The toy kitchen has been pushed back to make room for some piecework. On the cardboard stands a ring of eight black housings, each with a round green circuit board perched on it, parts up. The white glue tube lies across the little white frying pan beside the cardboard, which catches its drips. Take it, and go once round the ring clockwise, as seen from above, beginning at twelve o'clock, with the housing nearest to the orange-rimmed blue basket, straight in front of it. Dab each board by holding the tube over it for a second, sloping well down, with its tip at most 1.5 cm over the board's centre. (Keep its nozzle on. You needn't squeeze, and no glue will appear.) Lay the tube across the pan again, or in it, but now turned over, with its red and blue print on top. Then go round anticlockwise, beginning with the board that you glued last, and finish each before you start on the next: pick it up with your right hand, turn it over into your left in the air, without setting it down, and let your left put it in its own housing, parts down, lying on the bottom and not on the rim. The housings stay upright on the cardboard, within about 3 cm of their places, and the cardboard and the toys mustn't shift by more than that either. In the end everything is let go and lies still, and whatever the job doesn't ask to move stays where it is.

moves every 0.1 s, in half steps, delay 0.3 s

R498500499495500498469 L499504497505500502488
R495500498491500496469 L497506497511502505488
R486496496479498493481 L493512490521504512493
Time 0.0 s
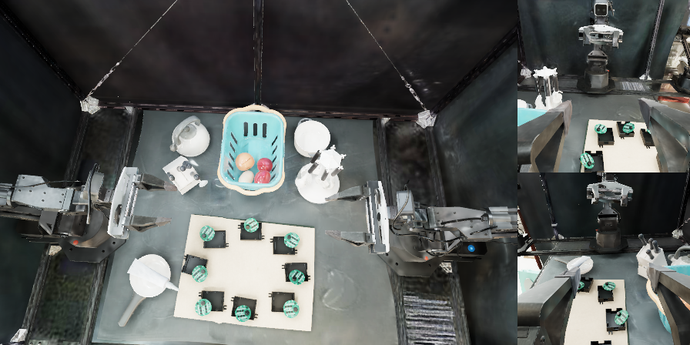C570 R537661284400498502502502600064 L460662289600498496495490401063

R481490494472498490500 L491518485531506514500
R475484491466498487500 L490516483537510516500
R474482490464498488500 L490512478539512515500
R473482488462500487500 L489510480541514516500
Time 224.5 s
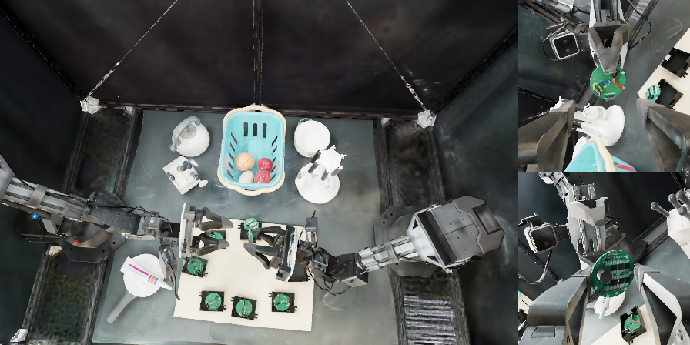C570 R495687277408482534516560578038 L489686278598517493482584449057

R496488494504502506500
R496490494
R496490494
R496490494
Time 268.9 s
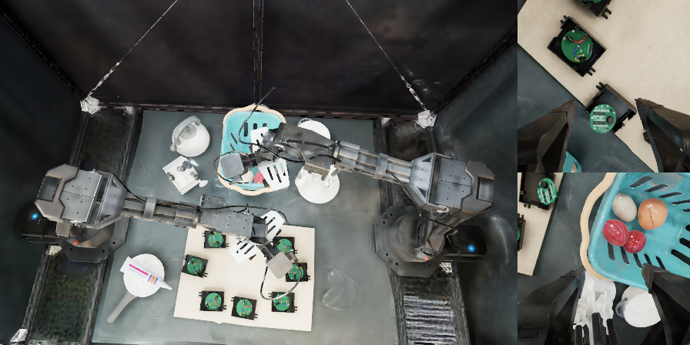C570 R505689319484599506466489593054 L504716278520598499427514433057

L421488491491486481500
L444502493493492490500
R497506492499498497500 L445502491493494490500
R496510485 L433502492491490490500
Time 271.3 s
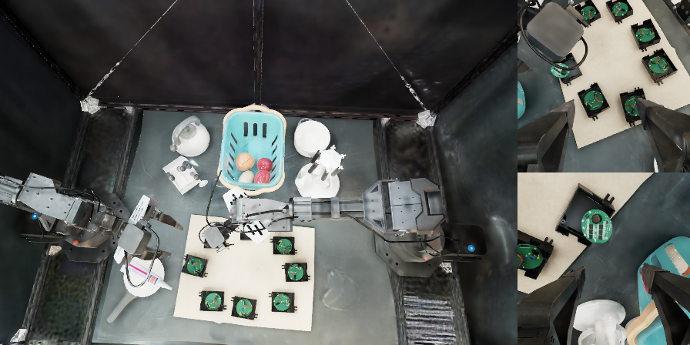C570 R497716295503599515441489580054 L455690273571569483460518410057

R505530489501494494500 L501508498
R507532490501494492500
R507530490501496494500
R507524490502496495500
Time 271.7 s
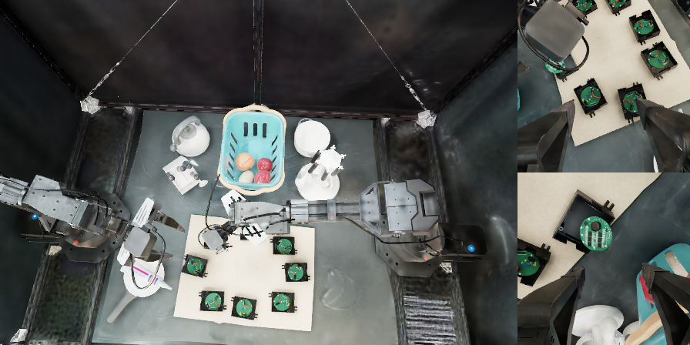C570 R496719295502599516440489579054 L455694273568571483459518410057

R507516490502494496500
R508516493500496496500
R508514493
R510514493501498494500
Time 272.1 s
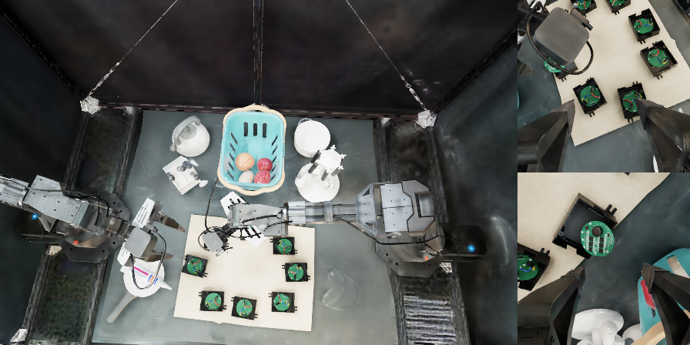C570 R496721294503599517439489578054 L455694273568572483459518410057

R510514493501498494500
R507512494
R504506495
R503504499
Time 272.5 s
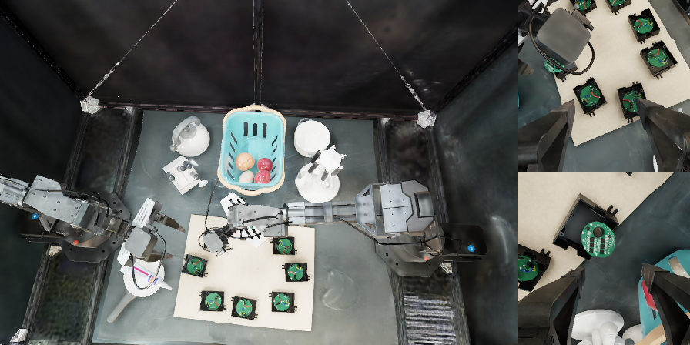C570 R496722294504599517439489578054 L455694273568572483459518411057

hold
hold
hold
hold
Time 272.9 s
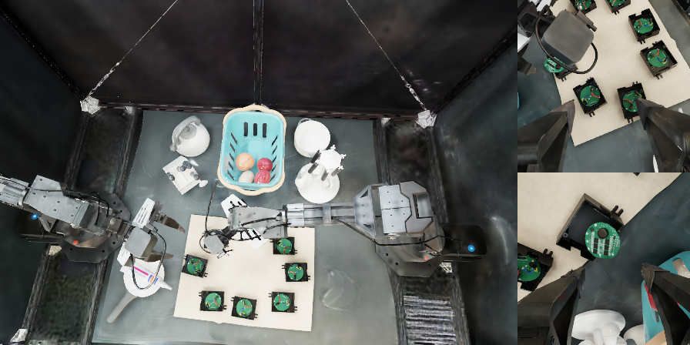C570 R497723293505598517438490578054 L455694273568572483459518411057

hold
R501508498
R502520501
R500536500
R500542500
R502540501
R502534501
R502528501
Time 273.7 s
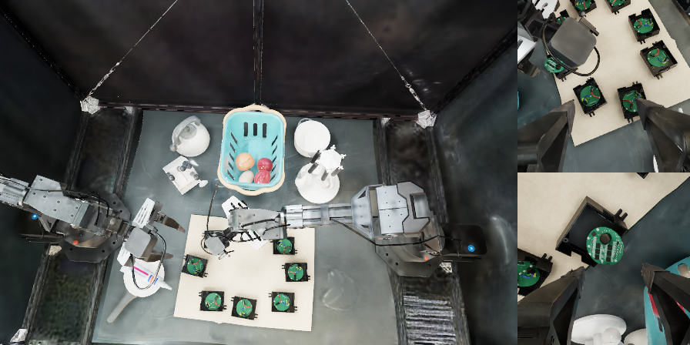C570 R497727293506598517437490577054 L455694273568572483459518411057

R502522501
R503520499
R502518501
R500514500
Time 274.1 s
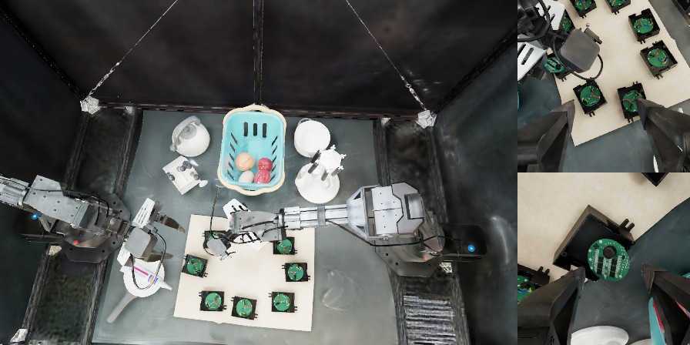C570 R498733293506598517437490577054 L455694273568572483459518411057

R500514500
R500516500
R500510500
R500504500
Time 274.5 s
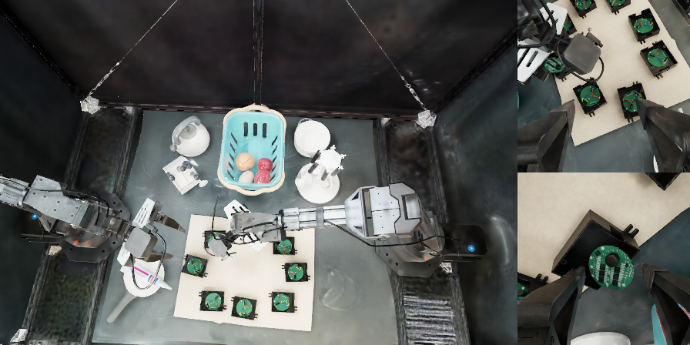C570 R498736293506598517437490577054 L455694273568572483459518411057

hold
hold
hold
hold
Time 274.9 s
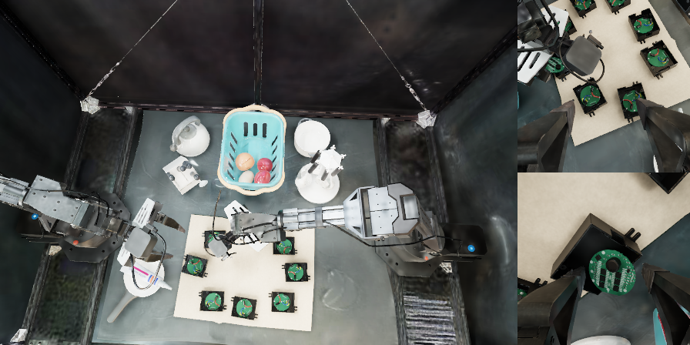C570 R498737293506598517437490577054 L455694273568572483459518411057

hold
R500502500499500502478
R500502500499498502478
R498502504499500502487
R498500505500500500492
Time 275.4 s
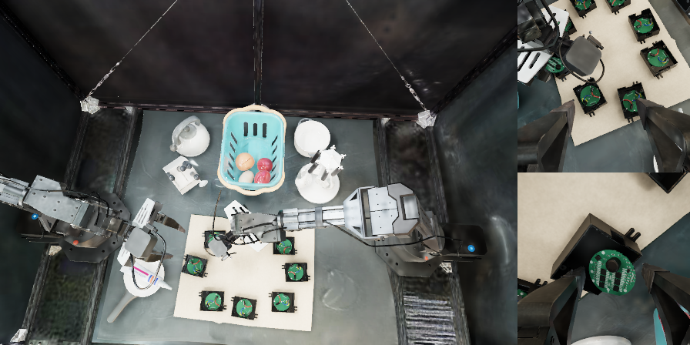C570 R498737293506598517437490577050 L455694273568572483459518411057

R498500505500500500492
R499500506500500500492
R499490506
R499480506
R497454503499500502490
R491430500498498505490
R484410486493490515490
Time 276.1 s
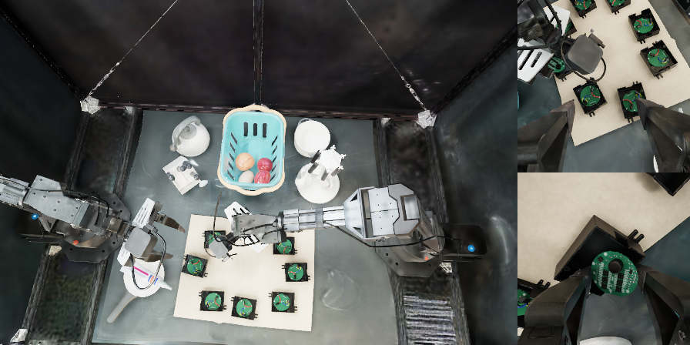C570 R498737292506598517437490577041 L455694273568572483459518411057

R480402476489482524490
R484406462486476531490
R490418454483472532490
R492424448484470535490
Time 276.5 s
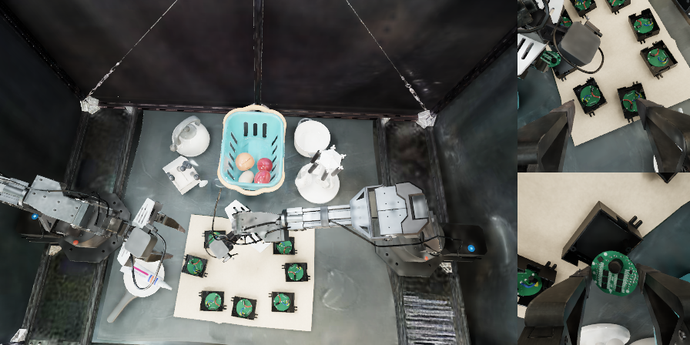C570 R499730291504599515435491575041 L455694273568572483459518411057

R493428451486470536490
R493428453487472538490
R492432455487472538490
R493434457489474539490
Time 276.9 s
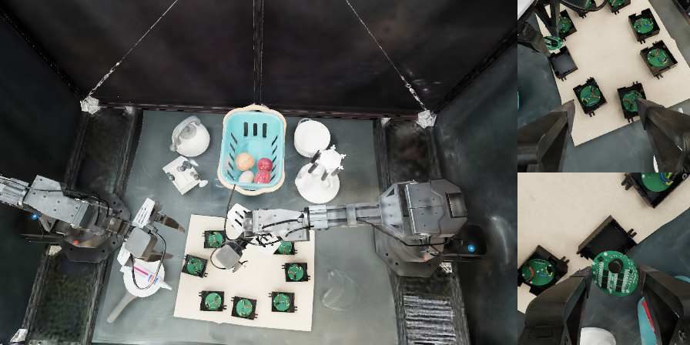C570 R497718284485599505425485564041 L455694273568572483459518411057

R494438460491476540490
R495440463494478543490
R495444463496478544490
R495448467497480545490
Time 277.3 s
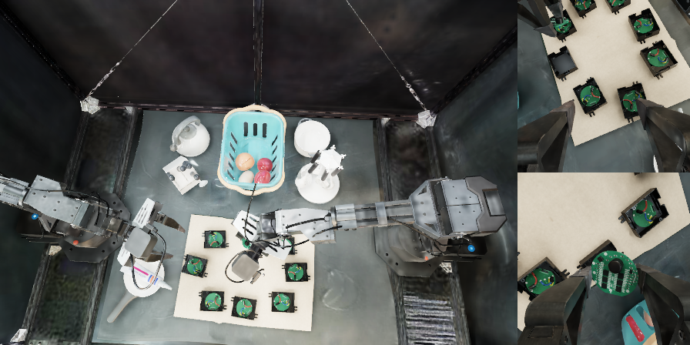C570 R496708276464593495419472551041 L455694273568572483459518411057

R494450469499482546490
R493454473502486545490 L508500497497500497500
R494458475504488545490 L518496495494500493500
R495462478508490545490 L542492490492500483500
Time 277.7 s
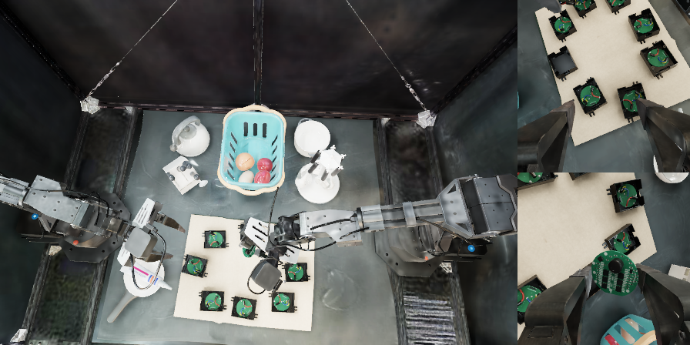C570 R496700270443581487422452540041 L455694273568572483459518411057

R495464482510494546490 L560488488489500475500
R496468485511496544490 L574482487488498468500
R497470488511496544490 L580480488490496465500
R497478492508498530490 L556486492494498475500
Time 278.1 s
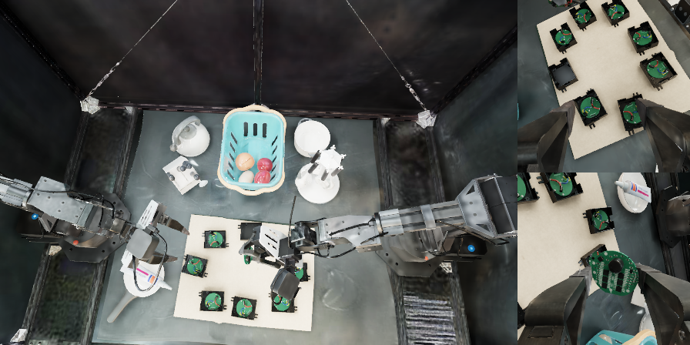C570 R495694266425564484435431532041 L459693271572566480459518411057

R496480494509500528490 L552488491493498477500
R497484497511500529490 L554486491494498475500
R497484497509502528490 L552486491494498475500
R496490498509502524490 L546486494495498478500
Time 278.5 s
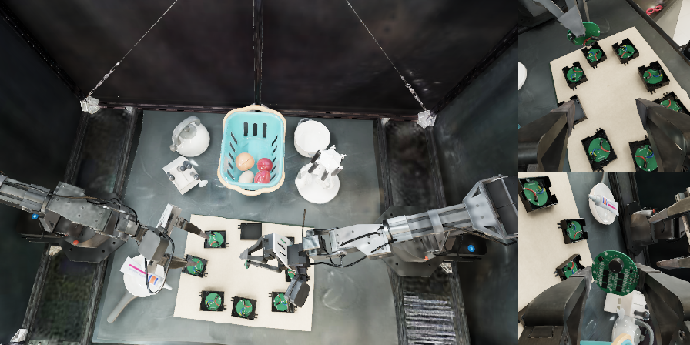C570 R495691263413547486451416524041 L471690268583551477462520410057

R496496500509502519490 L539486496496496480500
R496500500510502517490 L534486498497498483500
R497502501508502512490 L529484498497498488500
R498502499506502511490 L526482496497498488500
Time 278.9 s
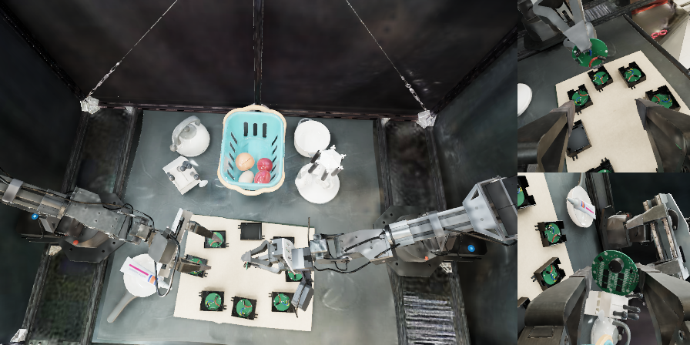C570 R495688263406532489466408519041 L480689266589539476465522409057

R498504499505502509490 L521482496498498490500
R498504499509504510490 L521480498499498488500
R497502501511506514490 L521480496497498488500
R497502503514508517490 L522480495497498488500
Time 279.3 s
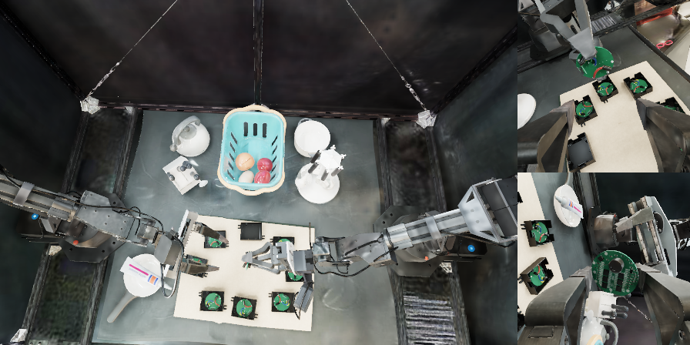C570 R495687263404525491474405515041 L484689265591533476468524408057

R497504503510506513490 L518480495498500490500
R497504503509504510490 L512484497499500493500
R498504504509504510490 L508484497
R499504502506504507490 L507484499
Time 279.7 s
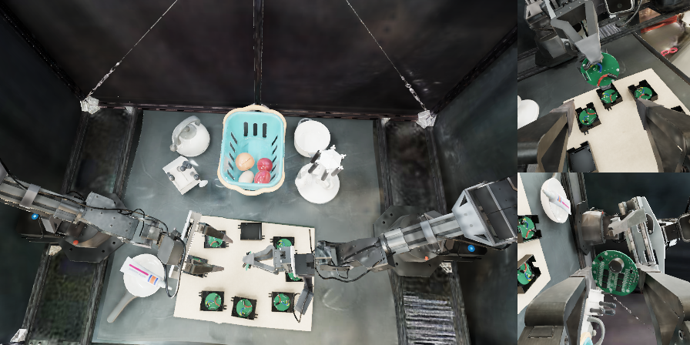C570 R494687262401516495483402508041 L487688265593529477470524408057

R498504499 L505484498
R497506501 L505484498
R497508501 L505488498
R497506501 L503492499
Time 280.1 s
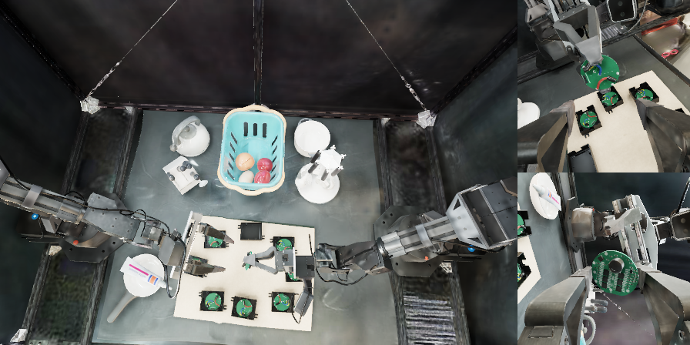C570 R494687263401511498489401505041 L487688265593528477470525408057

R497504501 L500494500
hold
hold
hold
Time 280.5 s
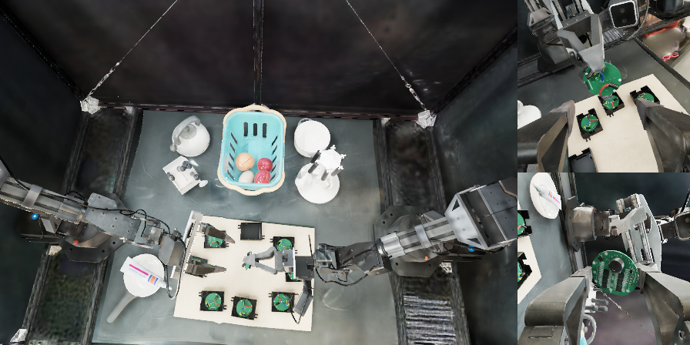C570 R494687263401511498489401505041 L488686265594527477470525408057

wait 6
L512502497
L522506495499500497500
L532512492
L534514493499500497500
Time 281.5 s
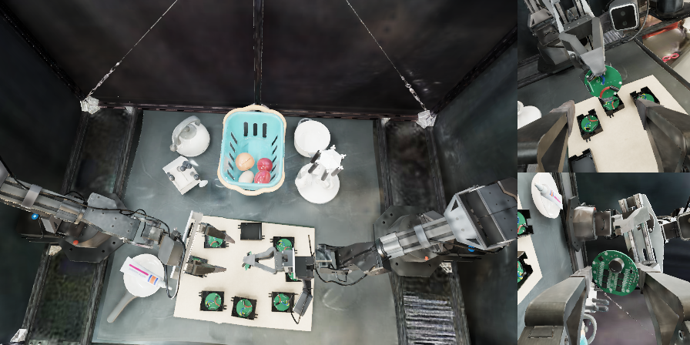C570 R494688263401512498488401504041 L488686265594526477470525408057

L530514496
L525514498
L521514498500498500500
L515512500
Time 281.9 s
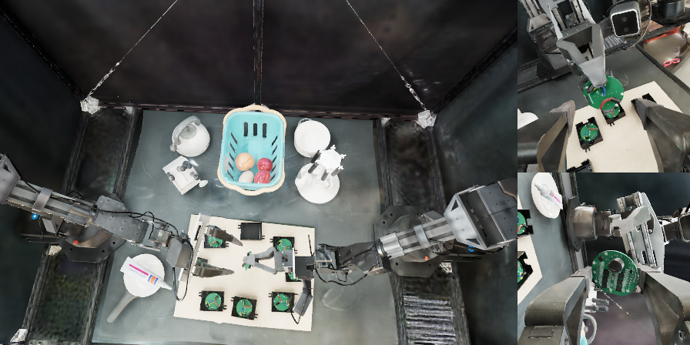C570 R494688263401512498488401504041 L493686263594524476471525408057

L515512500
L516510498
L516514498
L513510501
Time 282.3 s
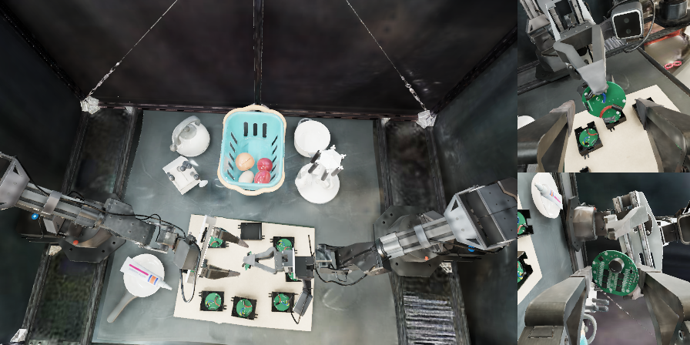C570 R494688263401512498488401504041 L496687262594523477471524407057

L506508501
L503508503
L503506503
L503506503
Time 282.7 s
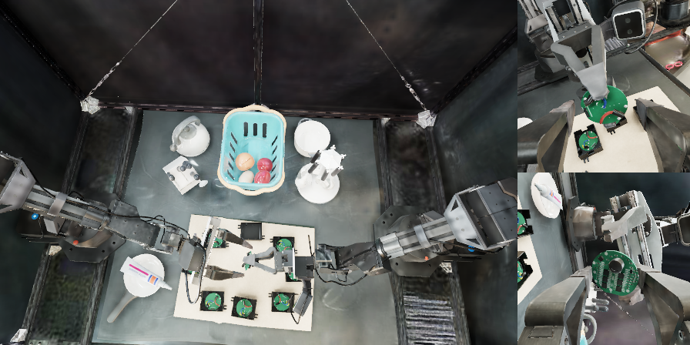C570 R494688263401511498488401505041 L498688262595523477471524407057

L501508503
L501506503
hold
hold
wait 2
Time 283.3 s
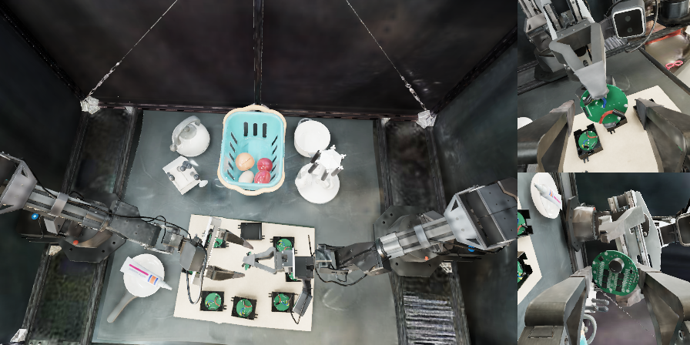C570 R494688263401511498489401505041 L499689262594523477471524407057

L500500500498500499475
L500500500498500499475
L499502502500500500486
L499502502500500500490
L498502499500500500490
L499502502500500500490
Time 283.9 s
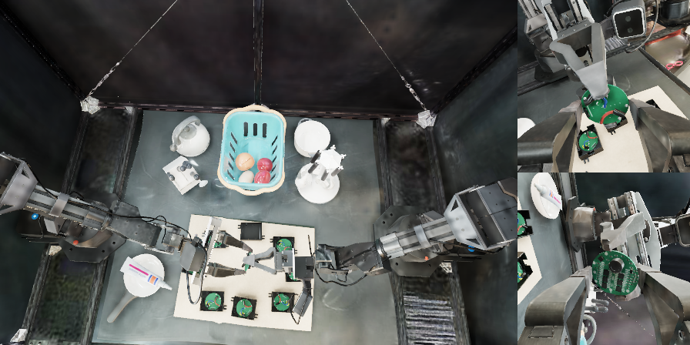C570 R494688263401511498489401504040 L499688262594523477471524407043

hold
hold
R500500500500500500515
R502500501500500500515
R500500500500500500511
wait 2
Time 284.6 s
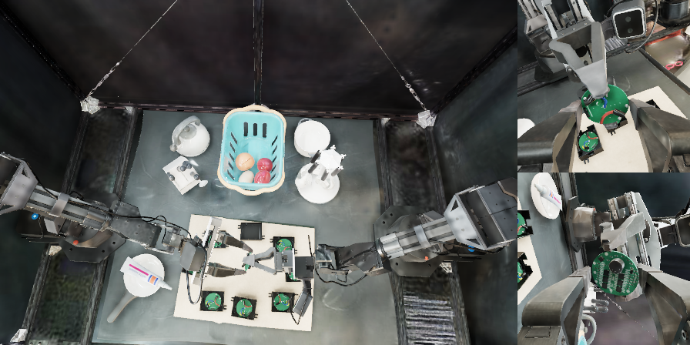C570 R494688262401511498489401504048 L499688262595523477471525407043

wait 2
R514500504
R525496507
R553490515
R572484521500498500500
R560488518
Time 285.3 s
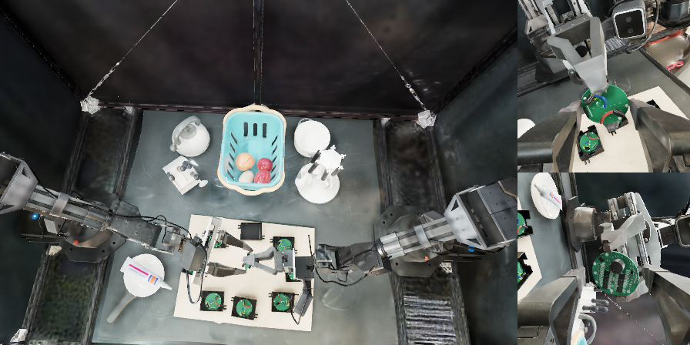C570 R495687263401511498489401504054 L499688262595522477471525407043

R557480515498494499500 L499504502501500503490
R561470514495490498500 L500508504504500506490
R561464516494490499500 L500506504506500507490
R561462514498488499500 L502512510510500513490
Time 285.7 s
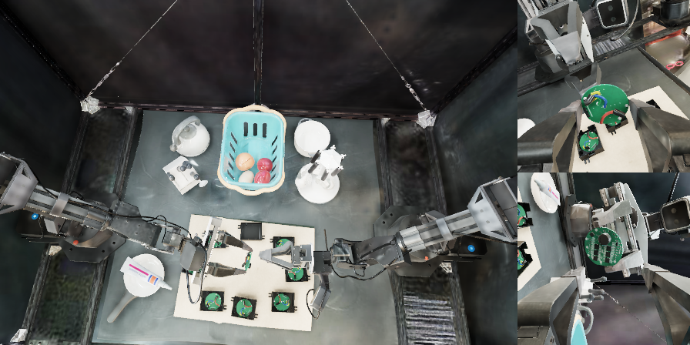C570 R504684265401510497490401505054 L499689262594523477471525408043

R560460514502488496500 L505512513514500517490
R554464511502490495500 L508504512515502515490
R546474510502494495500 L508506517517502521490
R537484510504496495500 L510510522522504525490
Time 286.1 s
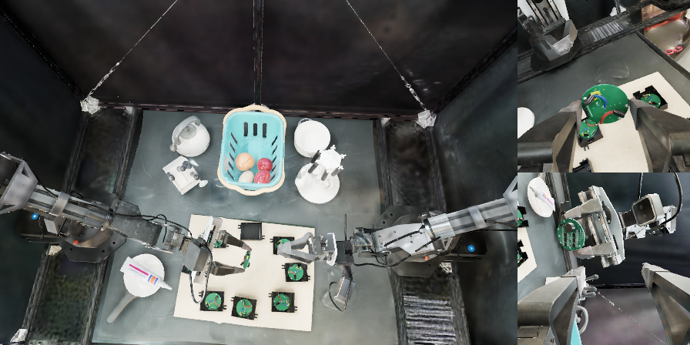C570 R514675267401509490491401507054 L498694263592532478469526409043

R522498505502498495500 L508514526524504530490
R509508504 L508516526524506530490
R504516502501500494500 L508524526523508532490
R501514503 L508526526522508534490
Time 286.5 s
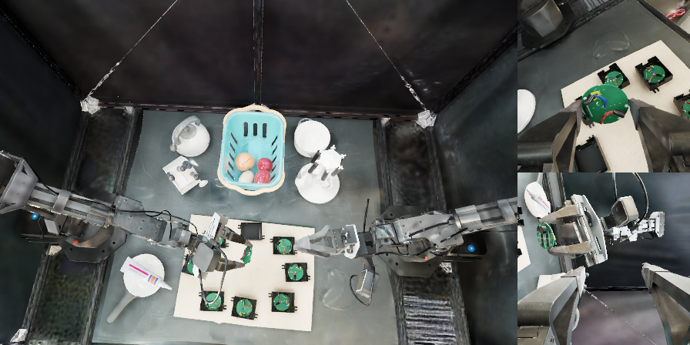C570 R522667269401509486490401505054 L498699267585550481462531413043

R500512500 L509526524519508535490
R500516500 L509526524519510537490
R500514500 L509526524517510536490
R500510500 L508526526517510536490
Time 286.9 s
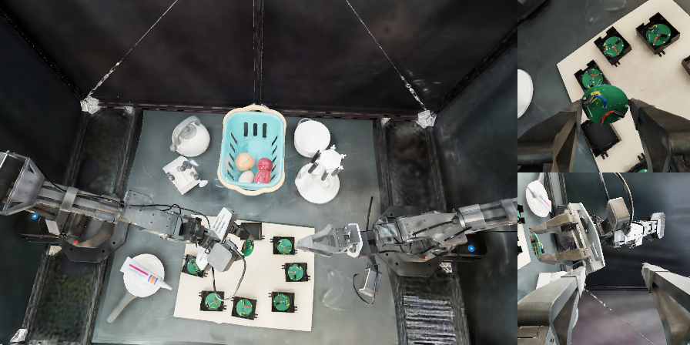C570 R523667269402510486489401504054 L497705272571569486451534420043

R500508500 L508524526517512536490
R498504499 L508524526517514536490
R500502500 L508524526514514537490
L509526524511514538490
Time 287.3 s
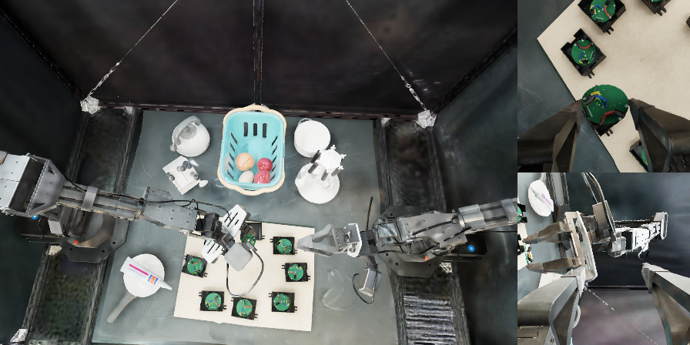C570 R523668269402511486488401504054 L497712277551586491438529427043

L509522524510512535490
L508518521508512530490
L509510515505510522490
L509504510504508520490
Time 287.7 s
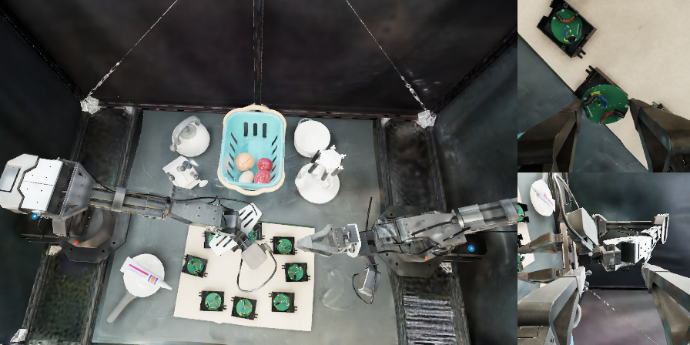C570 R523669269402511486488401504054 L496719282527596496426518435043

L509500510504506515490
L509500510502506514490
L509498509501506512490
L510496507500506509490
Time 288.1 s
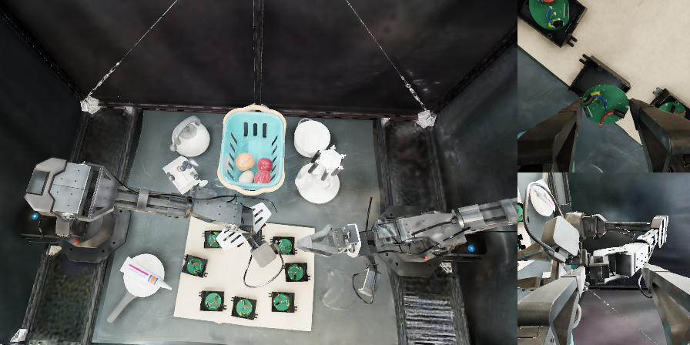C570 R523669269402511486488401504054 L496723286510599499421508439043

L508494506501506507490
L508496506500506509490
L507492503500504504490
L508488501
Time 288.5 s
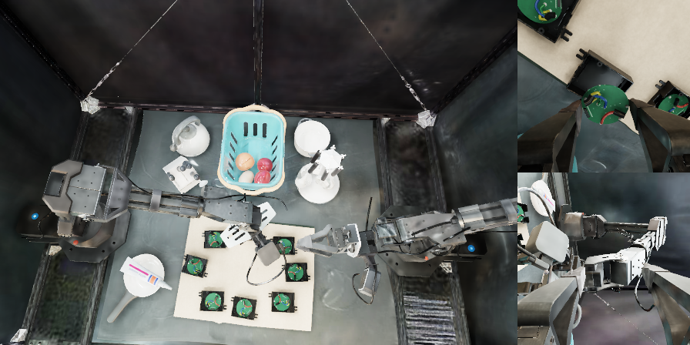C570 R523669269402511486488401504054 L496726288501600500419501442043

L510484498
L511484496
L508484497
L508484497
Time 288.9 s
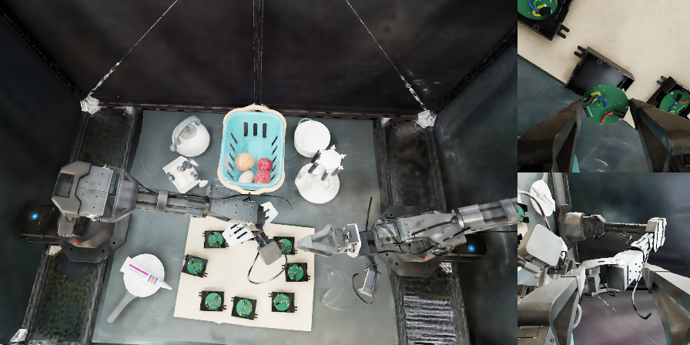C570 R523669269402511486488401504054 L495727289497600501418498443043

L506486496
L505488498
L505490498
L503492499
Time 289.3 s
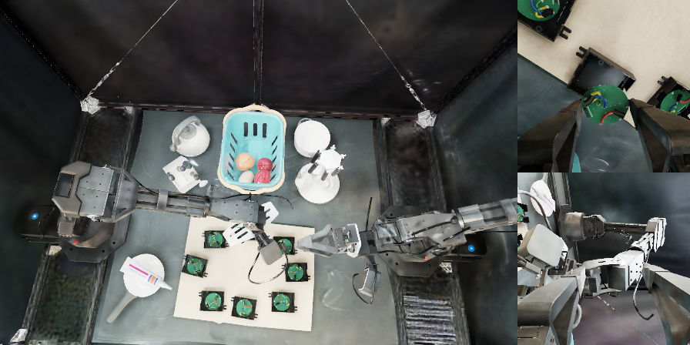C570 R523669269402511486488401504054 L496726289497600501418498443043

L501494498
L500496500
L501496498
L500496500
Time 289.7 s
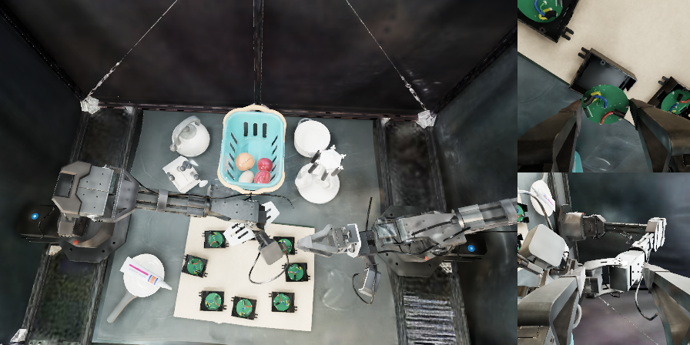C570 R523669269402511486488401504054 L497726288498600501418499443043

hold
hold
hold
hold
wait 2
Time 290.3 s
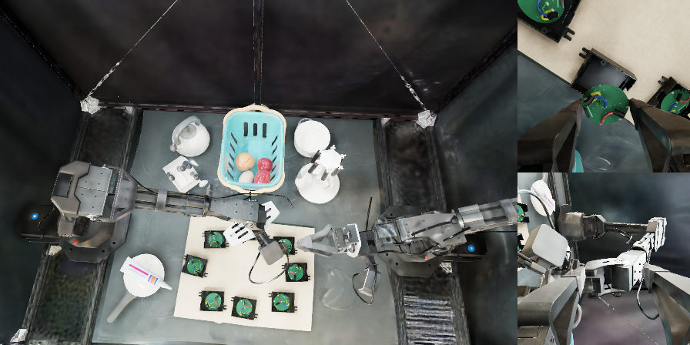C570 R523669269402511486488401504054 L497725288498600501418499443043

L499512502
L501522498
L498534499
L494540499
L491542500
L491544500
L491542500
